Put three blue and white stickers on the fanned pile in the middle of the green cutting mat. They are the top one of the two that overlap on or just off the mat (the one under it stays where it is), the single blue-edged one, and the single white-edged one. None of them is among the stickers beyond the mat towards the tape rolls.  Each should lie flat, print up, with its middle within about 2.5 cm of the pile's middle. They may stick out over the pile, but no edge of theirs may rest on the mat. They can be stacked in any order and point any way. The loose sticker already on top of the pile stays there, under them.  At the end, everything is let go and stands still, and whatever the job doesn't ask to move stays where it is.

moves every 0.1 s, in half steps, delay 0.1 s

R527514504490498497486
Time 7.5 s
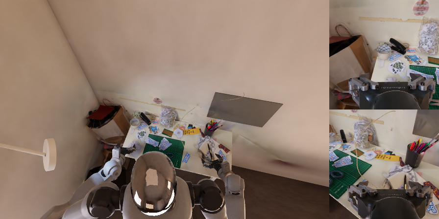C555 R572805360475562574595502531102e578760219 L433803383509558581600499490102e365757254

R554528510478496492486
R551520513483496492490
R550520512483496492484e616436538
R559530509476494491487e660378550
R554534503478492490491
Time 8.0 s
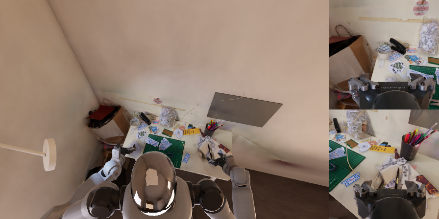C555 R584810363476575562594502534077e597752228 L433803383509558581600499490102e365757254

R554534503479494488485
R562536506478496490486e598396577
R555530506480496489490e579410571
R556534504479496488484
R555534506478494490486
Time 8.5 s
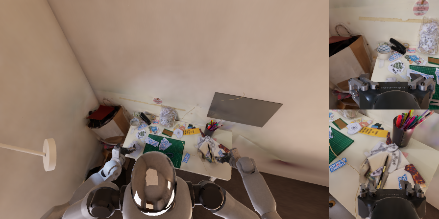C555 R596818364480586546593501538059e621730244 L433803383509558581600499490102e365757254

R555530508482496491491
R534520502488498496500
R526518500491498495500e518462541
R524520502491498495500e519460544
R523522500491498495500
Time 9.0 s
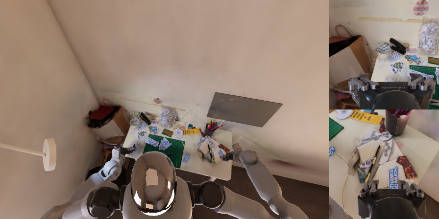C555 R605823366483592536591501541050e628720257 L433803383509558581600499490102e365757254

R520518501493500497500
R514512501
R511512499496500499500e507482523
R508512499e507480523
R512510502495498496500
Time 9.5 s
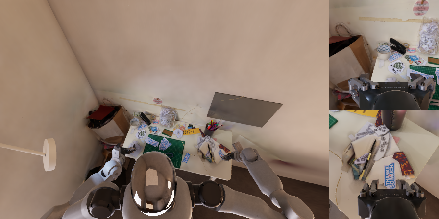C555 R608826367485593532591501541050e631717263 L433803383509558581600499490102e365757254

R511508499
R509508502497498497500
R507506501
R503504500
R503502497
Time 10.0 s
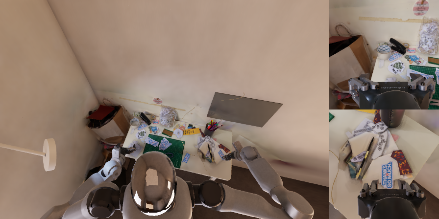C555 R610827367486594530591500542050e632715268 L433803383509558581600499490102e365757254

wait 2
R494514511
R485526524
R484530523500500500500
R491528514
R499522504
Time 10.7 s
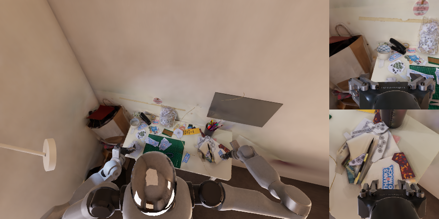C555 R608833371486594530591500541050e633715273 L433803383509558581600499490102e365757254

R502516501
R500512500
R500510500
R500510500
R500508500
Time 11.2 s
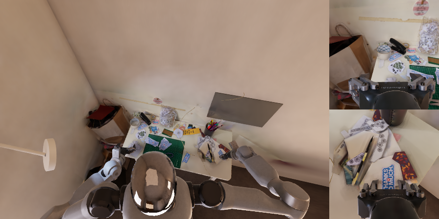C555 R608835371486594530591500541050e633715276 L433803383509558581600499490102e365757254

R500506500
R500506497
R501506496497502500470
R501506496497502500470
R502506494498500499479
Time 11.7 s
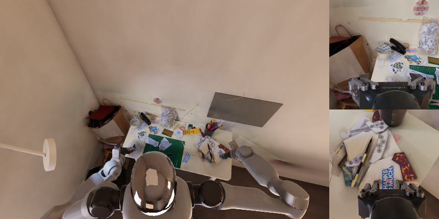C555 R607835372486594530591500541036e633715277 L433803383509558581600499490102e365757254

R502506491498500499485
R502506491498500499485
R502506491497500500485
R502494491
R502480491
R500462497
R495446509
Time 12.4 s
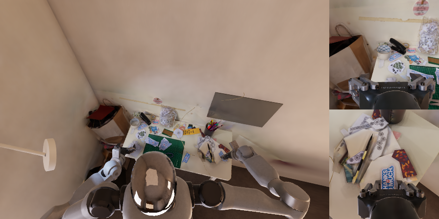C555 R608833370486595528591501541036e633715275 L433803383509558581600499490102e365757254

R497464510
R497484510
R497496503
R497496503
R499496504
R499496504
R499496504
R499496502
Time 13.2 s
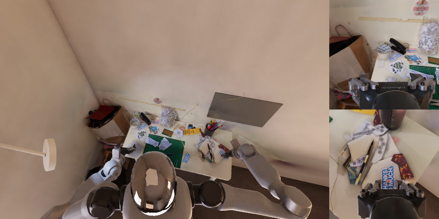C555 R608828371486595529591501541036e632715272 L433803383509558581600499490102e365757254

R499498502
hold
hold
R472494506
R442486512
R423482515
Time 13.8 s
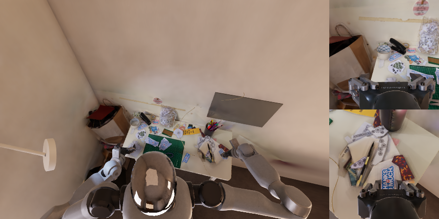C555 R605827372487595530592501540036e633715273 L433803383509558581600499490102e365757254

R424492508
R425498506
R421500508
R445498507
R445498507
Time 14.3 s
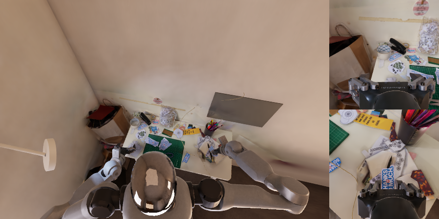C555 R587825376486594531592501540036e633712283 L433803383509558581600499490102e365757254

R438500509
R421500508
R445500504496496499490
R447496508
R439498515
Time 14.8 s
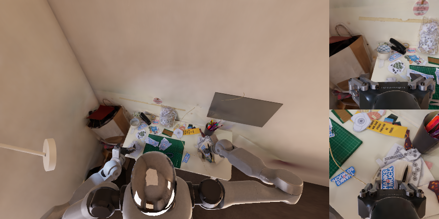C555 R573825378486594530592501540036e633714292 L433803383509558581600499490102e365757254

R424496518
R447500508
R448502507e484478564
R438504509e476472584
R429498515
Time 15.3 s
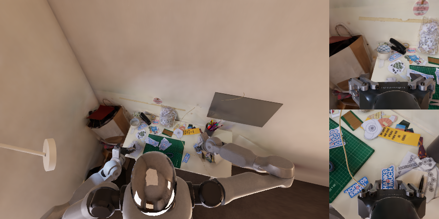C555 R558825381486594530592501540036e630712308 L433803383509558581600499490102e365757254

R450502508
R448504507
R438506509
R425504514e451482589
R450504511e459478567
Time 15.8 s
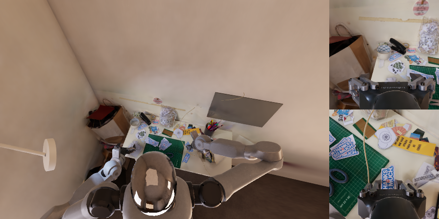C555 R540825384485594529591502541036e621709328 L433803383509558581600499490102e365757254

R454504512
R445506514
R427506513
R451506509
R450508511
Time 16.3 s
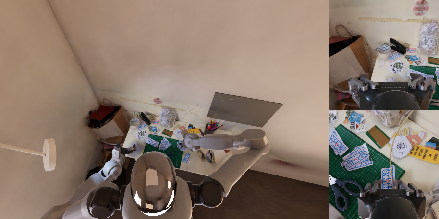C555 R527826387486594530591501541036e611707343 L433803383509558581600499490102e365757254

R440510513e441500557
R426510515e431500563
R454508512
R453510511
R446514513
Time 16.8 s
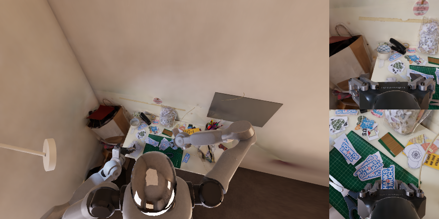C555 R513828390486594530591501541036e599708354 L433803383509558581600499490102e365757254

R442512512
R460510511e449496531
R468512508e456490526
R475512508
R479512506
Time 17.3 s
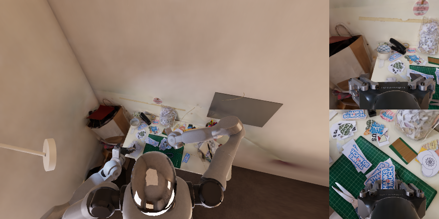C555 R501831392486594530591501542036e587709362 L433803383509558581600499490102e365757254

R482512503
R485508503e471492513
R493504502e477486510
R499504504
R497510503
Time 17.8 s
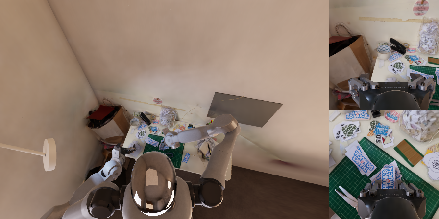C555 R498832393486594530591501542036e582708364 L433803383509558581600499490102e365757254

R494512501
R494514501e480496509
R494512501e477492510
R497506503501500498514
R500502503501500498514
